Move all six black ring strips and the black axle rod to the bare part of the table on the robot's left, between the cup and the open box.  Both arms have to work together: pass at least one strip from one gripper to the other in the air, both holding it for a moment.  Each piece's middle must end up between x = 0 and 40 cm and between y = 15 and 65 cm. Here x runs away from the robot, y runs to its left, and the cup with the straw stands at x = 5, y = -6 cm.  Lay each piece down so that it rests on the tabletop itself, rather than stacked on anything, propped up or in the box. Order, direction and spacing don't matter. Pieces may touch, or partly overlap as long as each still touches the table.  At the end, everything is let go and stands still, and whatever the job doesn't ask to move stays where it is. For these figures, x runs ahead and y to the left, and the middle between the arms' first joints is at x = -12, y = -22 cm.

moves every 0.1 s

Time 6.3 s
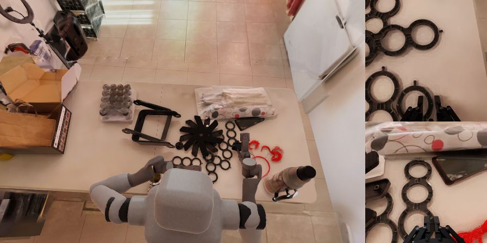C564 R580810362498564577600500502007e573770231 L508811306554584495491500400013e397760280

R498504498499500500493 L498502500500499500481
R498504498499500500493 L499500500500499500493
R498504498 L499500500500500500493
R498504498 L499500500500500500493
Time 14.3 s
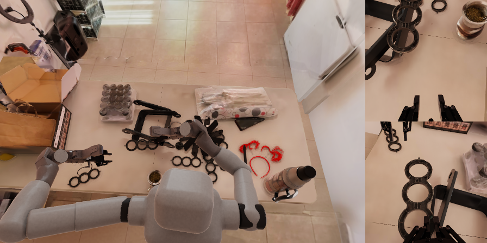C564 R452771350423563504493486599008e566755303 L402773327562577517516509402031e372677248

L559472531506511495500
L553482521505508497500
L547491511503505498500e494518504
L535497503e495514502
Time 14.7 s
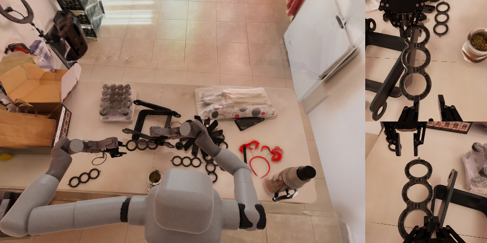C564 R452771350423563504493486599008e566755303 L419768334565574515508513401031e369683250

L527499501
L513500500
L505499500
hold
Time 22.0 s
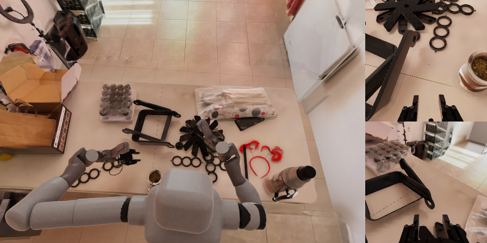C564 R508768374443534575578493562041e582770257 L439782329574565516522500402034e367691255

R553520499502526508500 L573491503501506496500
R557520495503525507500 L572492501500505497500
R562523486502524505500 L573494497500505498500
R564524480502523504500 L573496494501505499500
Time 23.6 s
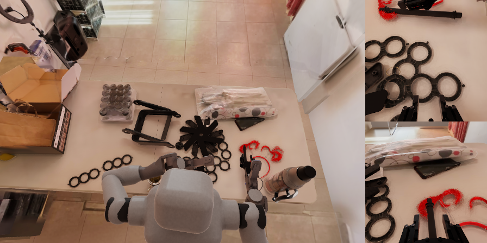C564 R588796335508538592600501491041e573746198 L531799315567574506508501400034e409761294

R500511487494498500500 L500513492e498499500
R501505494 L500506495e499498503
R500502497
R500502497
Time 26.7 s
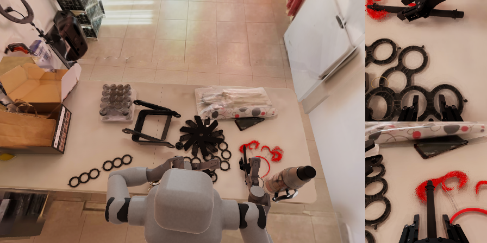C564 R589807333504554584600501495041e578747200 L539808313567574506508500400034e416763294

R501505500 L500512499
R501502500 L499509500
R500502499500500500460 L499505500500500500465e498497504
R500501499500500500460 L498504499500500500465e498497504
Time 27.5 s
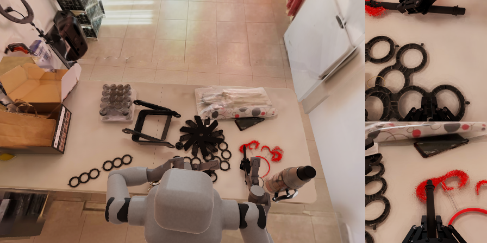C564 R589807333504554584600501495016e578748201 L539810313567574506508500400007e415763294

R500493499503500500490 L501500490
R500485499505500499490 L503499480
R501481497507500499490 L505493470
R501479496508500499490 L506487469
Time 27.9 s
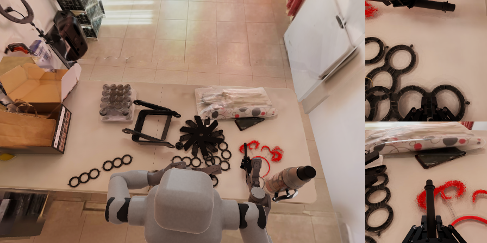C564 R589801334504547588600500495016e577746199 L540810307566575506509501400007e417765292

R501489495504501500490 L505478480
R500499496 L502472491
R500502497 L501480501
R501502497 L501492501e500498504
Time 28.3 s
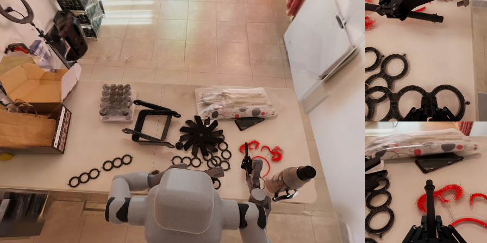C564 R589798334504543590600501495016e575745198 L542801302567574505508500400007e419767290

R501502497
R500502497
R500502497
R500502497
R500502497
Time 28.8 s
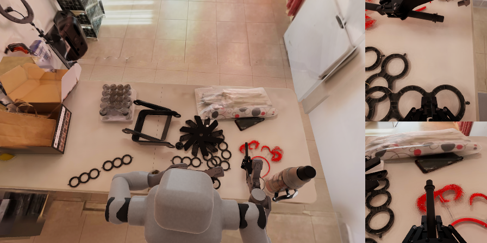C564 R589798334505544590600501495016e575745198 L541801302566575506508500400007e419766291

R500502497
hold
hold
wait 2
R501491510504500499490 L501490507500503499493
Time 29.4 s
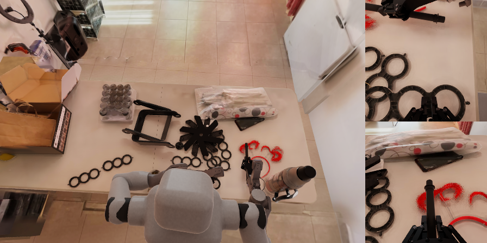C564 R589798333505543590600500495016e575746198 L541801302567574504507500400007e419765293

R502483519508500499490 L501480514501506499493
R489473530512496499490 L495466529503510499493
R475466536513492499490 L489458536503513499493
R458465535512488500490 L469461543505509499493
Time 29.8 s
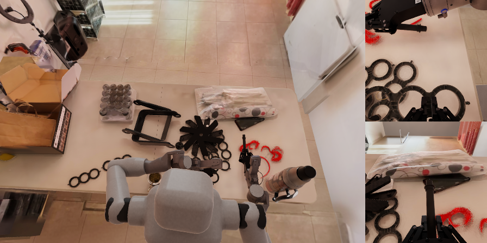C564 R582788344498529596600500502016e576750202 L537788310568573494491500400007e413753305

R447464532510485501490 L451469540505505499493e446447518
R441467528508483501490 L440478533504503499493e437450498
R440467527508483501490 L436482530504502499493
R438470524507483501490 L434486527503500500493
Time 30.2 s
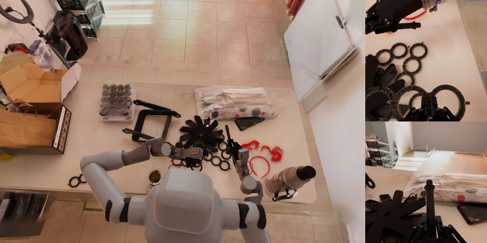C564 R558776353475519595597501525016e580756210 L514778321569572493485505401007e390734303

R436471522506482501490 L434487527504499500493
R434475518504481501490 L434489525503499499493
R433477515503480500490 L432490524503498499493
R432482510501479499490e515515542 L431493523503496500493e469472450
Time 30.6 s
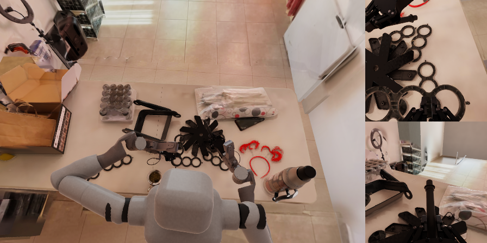C564 R531768358449516585586501551016e584763224 L487773328571570496486509401007e373719285

R431485507500479498490 L431494521502495501493e476473451
R431490502499479497490 L431497518501494501493
R431493499498479496490 L430499517501493500493
R431497496497479494490 L428501515500492501493
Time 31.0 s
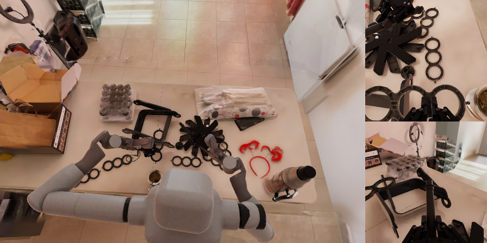C564 R506766356430521568569500572016e586767239 L463771333572570502491511401007e366708268

R431498495498479493490 L428503513499490502493
R431500492498479492490 L428504510499489501493
R432502489497479492490 L428506507499488501493
R432503488498479491490 L427508506498486502493
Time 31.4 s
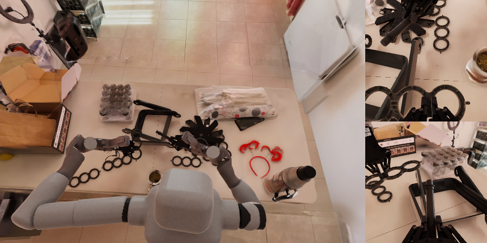C564 R474769349415534539541498591016e580770264 L431772337570570513508511401007e366696253

R433505488499479490490 L428509504497486502493
R433505488499478490490 L428510502497485501493
R433505488500479490490 L428512501497483501493e505480491
R441504491501482491490 L428514498497482501493e504482495
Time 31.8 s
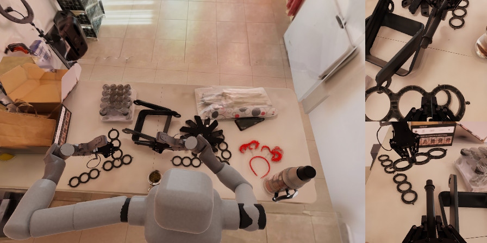C564 R448772342412547512511497599016e567767286 L403775337566570526529508405007e368690248

R449504491501484491490 L428515496496482502493
R464504495502488493490 L428517496495481502493
R473502497502491496490 L429517496496481501493
R488501501501496497490 L430520495496481500493
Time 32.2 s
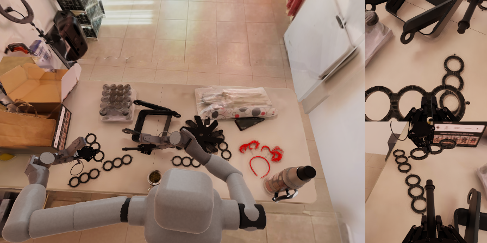C564 R434774338415553498495495600016e556761298 L375780336557572540554504416007e368688248

R497499502 L431522495496482500493
R500500502 L434528495496483500493
R500500501e505494506 L436533496496482500493
Re506494507 L458544496497488501493
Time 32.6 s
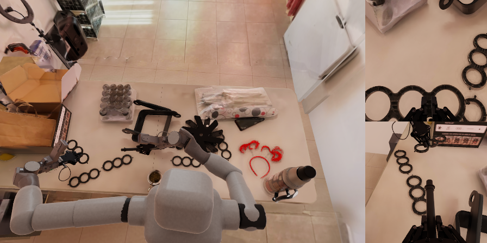C564 R433774338416554498494496600016e556760299 L349791334546573550573501431007e366695254

R503501504 L478551496498494501493
R502500503 L495545496498497500493
R501500503 L500535496
R501500503 L502522498
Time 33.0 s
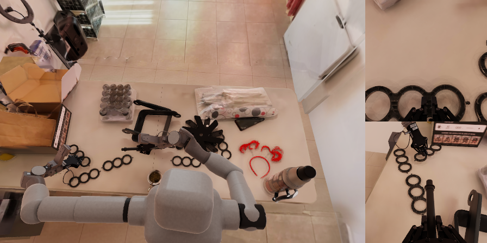C564 R433774338416554498494495600016e557759300 L347807334544574551576501435007e366704260

R501500502 L502516498
R501501502e505496504 L500508498499500500517
R501501502e505496504 L500504498499500500517
R502501503 L499502499500500500513
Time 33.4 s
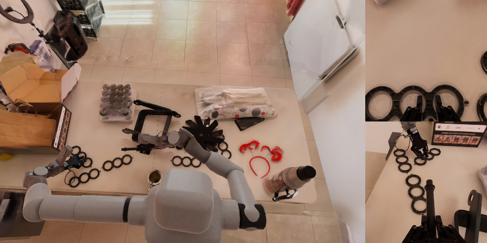C564 R433774338416554498494495600016e557758301 L347809334544574551576501435022e366705262

R501500502 L500502499
R501500502 L500502498
L500501499
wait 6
L500489499
L500477499
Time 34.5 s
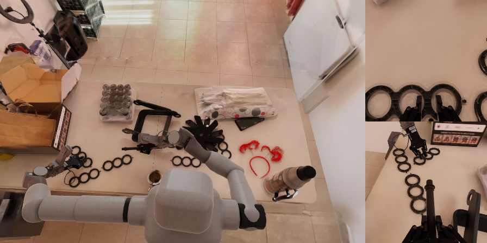C564 R434774339416554498495495600016e557758301 L347809333544575550575500434023e366705261

L499457502
L501445503
L515439502502506500519
L530441500502512500519
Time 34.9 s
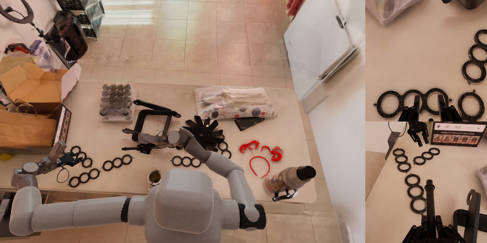C564 R434774339416554498495495600016e557758301 L349790332545575548573500432030e367693252

L547452500502518500511
L557462500503522501500
L564472498503524500500
L565477497503524500500e504488498
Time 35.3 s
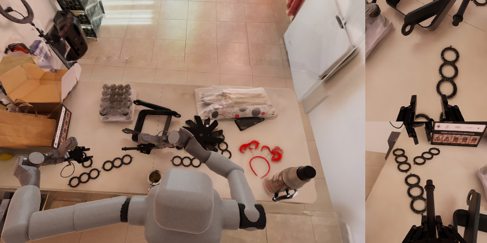C564 R434774339416554498495495600016e557758301 L374773332558574533547502412041e369686246

L567481498502524500500e502492503
L567485496501525500500
L568487499502523500500
L568488502502521500500
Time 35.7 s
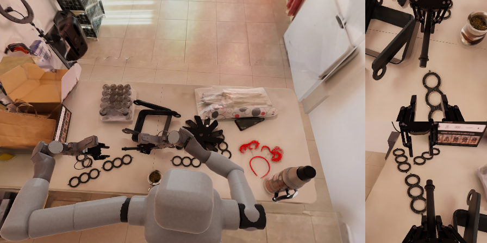C564 R434774339416554498495495600016e557758301 L400768331565575513515504401041e369686248

L558493508502514499500
L547498514502508499500
L532501513501503499500
L524500511
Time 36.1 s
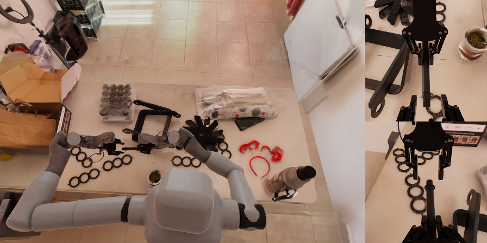C564 R434774339416554498495495600016e557758301 L417768336567574507506505400041e367692253

L511501506
L505499502
Le501495502
hold
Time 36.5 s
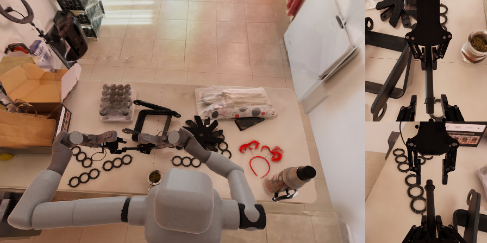C564 R434774339416554498495495600016e557758301 L418768338567574508506505400041e367693255

hold
hold
hold
L506505500
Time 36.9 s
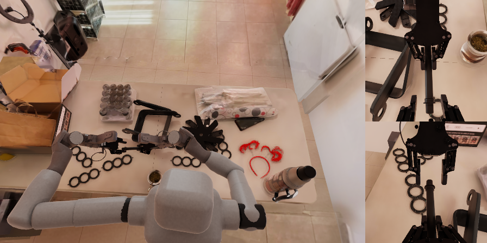C564 R434774339416554498495495600015e557758301 L419768337567574507505505400041e367692255

L511510501
L515516499
L515519499
L511518498
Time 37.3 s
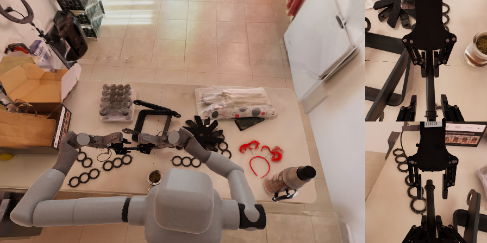C564 R434774339416554498495495600015e557758301 L424773338567574508505506400041e366695257

L506516499
L502513499
L500511500
L500506500500500500460
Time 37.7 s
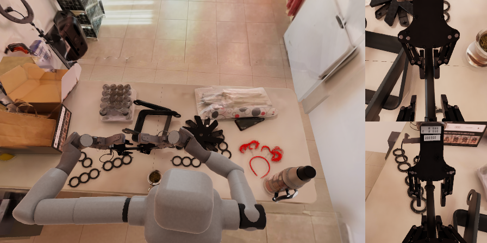C564 R434774339416554498495495600015e557758301 L425778338567574508505506400034e366697258

L500503499500500500460
L500501499500500501472
L499501500500500501485
L499501500500500500485
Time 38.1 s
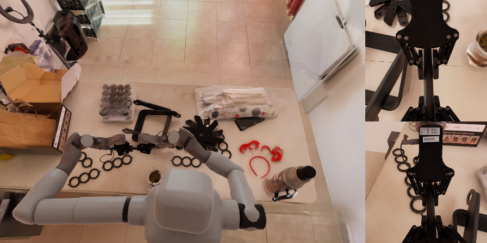C564 R434774339416554499495494600015e557758301 L425778338567574508505506400015e366697258

L499501500500500500485
hold
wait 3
R500500499500500500521
R500500499500500501521
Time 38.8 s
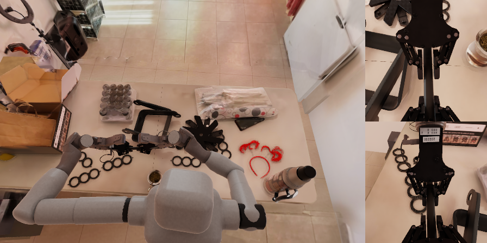C564 R434774339416554499495494600025e557758301 L425778338567574508505506400015e366697258

R500500500500500501517
hold
hold
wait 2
R501492499
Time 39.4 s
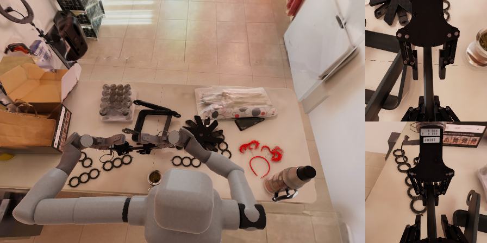C564 R434773339416554498495495600035e558758301 L425778338567574508505506400015e366697258

R503482499
R512476501 L494501497499499500490
R521477505 L488502493
R527486509 L472489486499496500490
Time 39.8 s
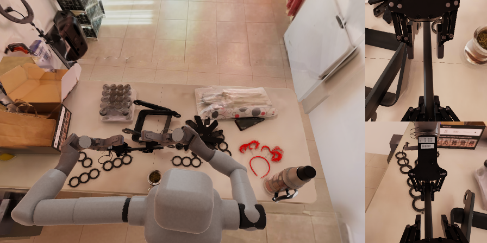C564 R438767339416554498495496600035e561756302 L423779337567574508506505400015e366696258

R529491509 L459476481499493500490
R525494508 L443489488498491502490
R520495506 L436506497498489501490
R511497504 L437523506498489500490
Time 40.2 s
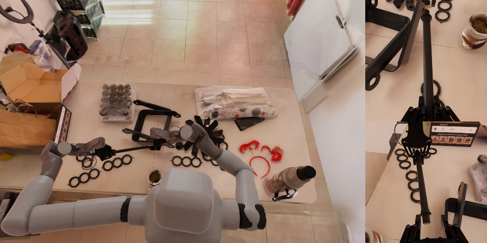C564 R448765341416554498495495600035e568755302 L404774332566574514517503402016e368685251

R504497502 L439532510498490501490
R500497500 L447541513498491500490
R500497501 L451545512498491500490
R500497501 L468549508499494499490
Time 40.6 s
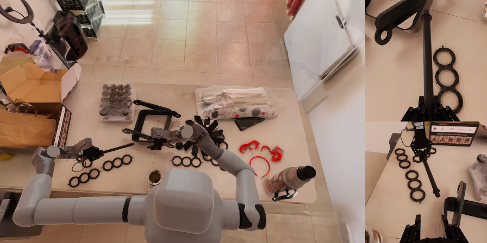C564 R449765342416554498495495600035e569755302 L381790335564574520530501404016e366697258

R500497501 L480551505499496500490
R500498501 L492542501
R500498501 L498530500
R500498501 L499519500
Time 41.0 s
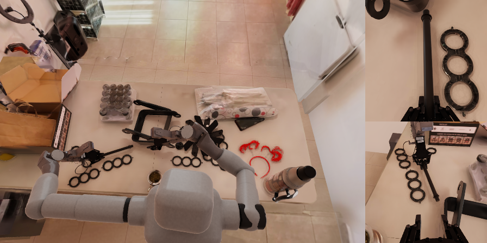C564 R449765342416554498495495600035e569755302 L376807336563575522533500405016e366709264

R500498501 L499514499
R500498501 L499507500500500500517
R500498501 L499502500500500500517
L499500500501500500514
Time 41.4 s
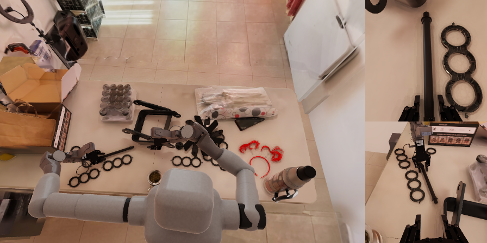C564 R449765342416554498495495600035e569755302 L376810336563574522533500405030e366711265

hold
hold
hold
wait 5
R501498504500502500500e500501500
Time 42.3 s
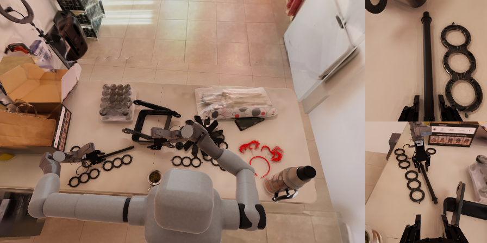C564 R449764342416554499495495600035e569755302 L376810336563574522533500406031e366711265

R505493516500506503500e500503497
R512487533501511506500e501507492
R523486548501517508500e502511487
R536485562501522510500e503514483
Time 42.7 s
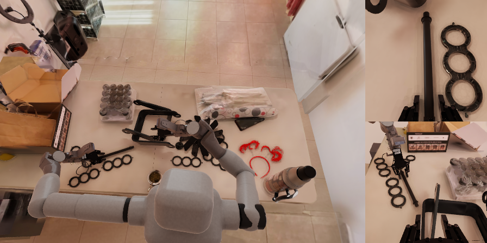C564 R455757358412545516514492599035e570758299 L376810336563574522533500406031e366711265

R553486572501526511500e503516479
R572491577501531511500e504517475
R591498578501535511500e505517472
R610507571500537509500e505517470
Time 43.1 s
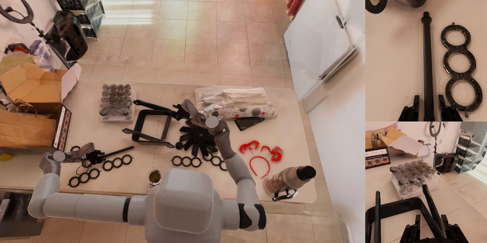C564 R485751392423531556558495582035e572764290 L376810336563574522533500406031e366711265

R628516561498538508500e504515469
R640523547498538506500e504514469
R649530531498539504500e505512468
R650534512497538503500e505511468
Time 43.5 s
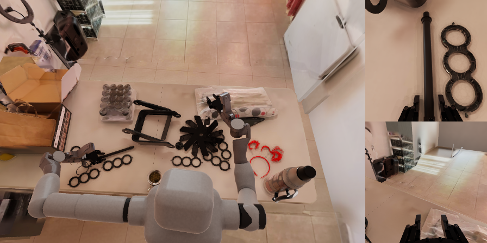C564 R543758412462526589592501539035e574769278 L376810336563574522533500406031e366711265

R644536494496535501500e504509469
R632534481496532500500e503507472
R615531473497528499500e503505475
R594526470497522499500e503504479
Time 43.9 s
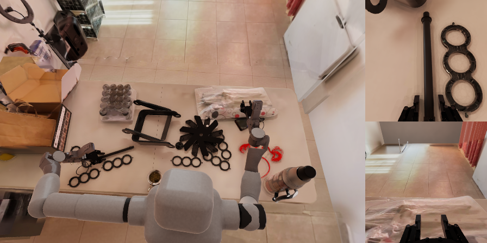C564 R594768408503529596600501496035e576771269 L376810336563574522533500406031e366711265

R569521473497516499500e502503484
R541514481498510499500e501502490
R515510491498504500500e500501494
R503507496
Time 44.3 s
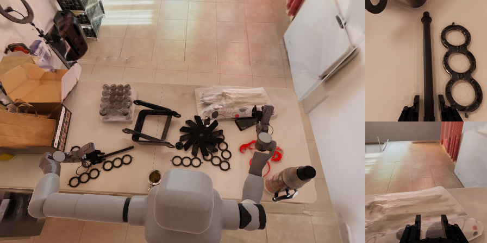C564 R608771403515530594599500484035e576772265 L376810336563574522533500406031e366711265

R501505498
R501505498
R501505498
R501505498
R501505498
R500504499
R500503499
